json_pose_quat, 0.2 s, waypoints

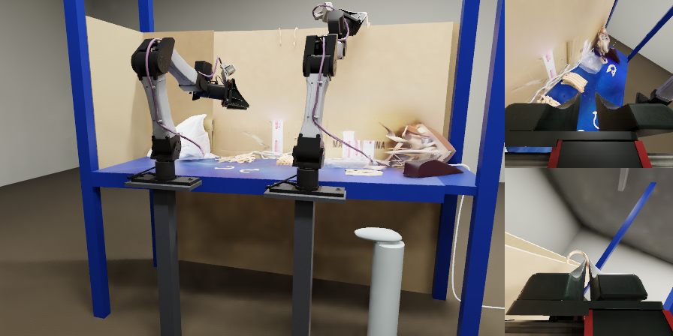R 520 -355 580, 66 -32 68, -75 -34 56, 5. L 341 65 239, 48 -87 -15, -82 -50 28, 30. Camera -1009 -361 268, 94 28 -19, 28 -96 0
{"right": {"position": [0.520, -0.355, 0.580], "rotation": [0.567, 0.388, 0.086, 0.722], "gripper": 0.005}, "left": {"position": [0.341, 0.065, 0.239], "rotation": [0.410, 0.701, -0.287, 0.509], "gripper": 0.030}}

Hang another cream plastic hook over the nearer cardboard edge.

{"right": {"position": [0.518, -0.350, 0.588], "rotation": [0.563, 0.376, 0.089, 0.731], "gripper": 0.000}, "left": {"position": [0.316, 0.085, 0.209], "rotation": [0.381, 0.705, -0.344, 0.489]}}
